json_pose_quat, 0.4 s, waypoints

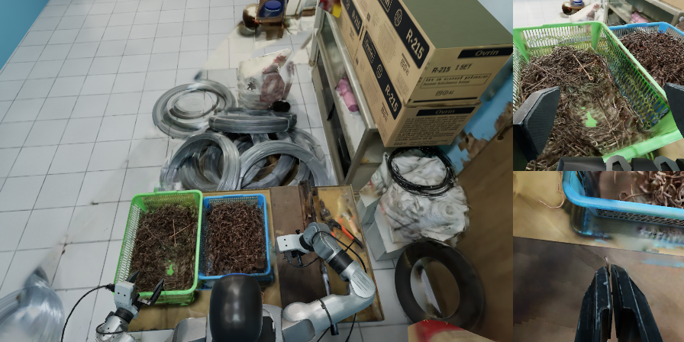R 228 -143 70, -10 51 -85, 99 13 -4, 2. L 163 286 151, 89 -36 -28, -35 -93 6, 82. Camera -99 -47 1057, 57 -1 -82, -6 -100 -3
{"right": {"position": [0.228, -0.143, 0.070], "rotation": [0.215, -0.638, -0.721, -0.164], "gripper": 0.002}, "left": {"position": [0.163, 0.286, 0.151], "rotation": [0.133, 0.790, -0.125, 0.585], "gripper": 0.082}}

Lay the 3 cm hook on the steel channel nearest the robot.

{"right": {"position": [0.193, -0.156, 0.047], "rotation": [0.208, -0.587, -0.767, -0.154], "gripper": 0.000}}
